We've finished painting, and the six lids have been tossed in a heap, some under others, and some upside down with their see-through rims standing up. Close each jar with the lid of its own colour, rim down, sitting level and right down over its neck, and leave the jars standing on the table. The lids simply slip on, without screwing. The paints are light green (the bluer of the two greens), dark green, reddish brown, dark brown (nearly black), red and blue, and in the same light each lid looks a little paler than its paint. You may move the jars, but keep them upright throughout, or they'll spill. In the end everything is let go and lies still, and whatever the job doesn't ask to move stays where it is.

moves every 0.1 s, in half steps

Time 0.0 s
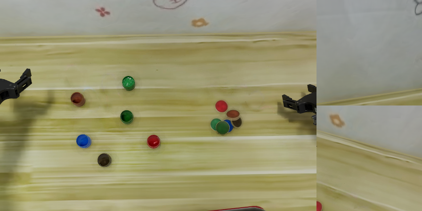C577 R586692302481583552593498537064e586654221 L424665308515560579599496483065e434651212

R492500497498498500500e506498502
R471504488490492499500e519494510
R452510470478484498500e539488519
R450516450469480491500e554480528
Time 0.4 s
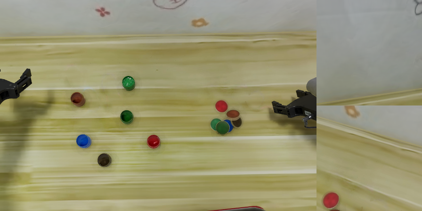C577 R579694297478589540590503543064e591652223 L424665308515560579599496483065e434651212

R468524429463480483500e560474531
R495526415462482477500e558470531
R521522417464488473500e552470530
R534516430472494474500e542472525
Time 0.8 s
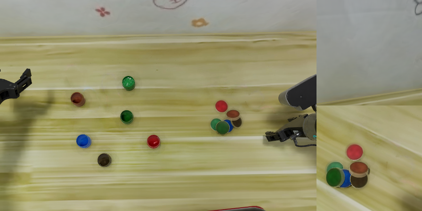C577 R578700280490599512586503551064e601647229 L424665308515560579599496483065e434651212

R529508458484496481500e527482514
R515500485495498492500e511492507
R504498500
hold
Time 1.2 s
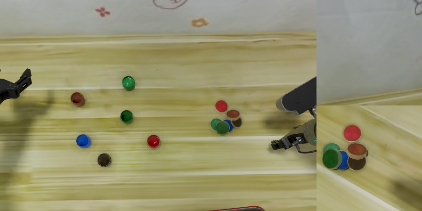C577 R580700277495600508586500552064e604645231 L424665308515560579599496483065e434651212

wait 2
L508502503500502500500e500500500
L532508507498510502500e500500500
L565518511498522504500e500500502
L595528514498530506500e502500502
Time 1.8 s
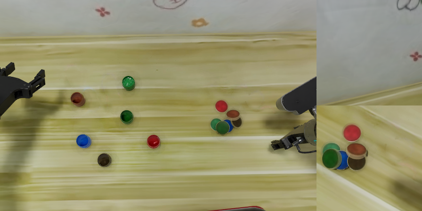C577 R580700276495600508586500552064e604645231 L434668309523562575596498473065e434651212

L620534510496538506500e502500504
L639540499496544506500e502500506
L651544488496548506500e502500506
L657548473496548506500e504500506
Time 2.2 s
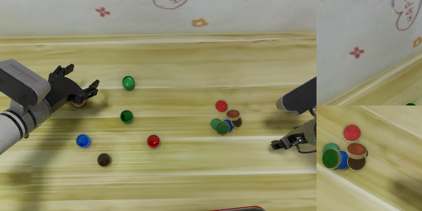C577 R580700276495600508586500552064e604645231 L464677308543566562582501443065e434651212

L654548458496548506500e504500506
L647548444496548504500e501500508
L632546436496544504500e502500506
L612542433496540504500e502500506
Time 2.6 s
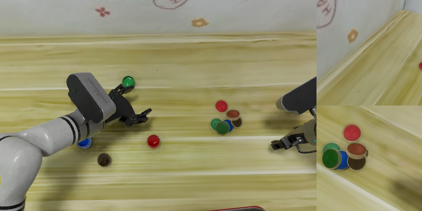C577 R580700276495600508586500552064e604645231 L494687295558570542558501418065e435651213

L591534439496534502500e502500506
L566524451496524502500e502500504
L538512471498512500500e502500502
L515504491e500500498
